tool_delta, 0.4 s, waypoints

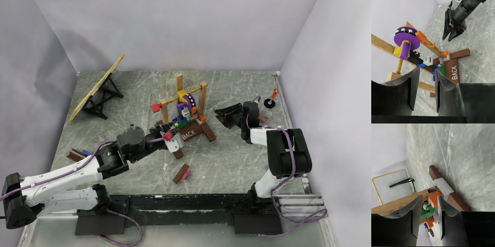R 166 873 578, -41 48 78, 32 87 -37, 26. L -28 679 393, 78 14 61, 42 60 -68, 27. Camera 963, 1 86 51, 100 -1 0

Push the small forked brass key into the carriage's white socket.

R601528478445516490501 L494559515503481558501
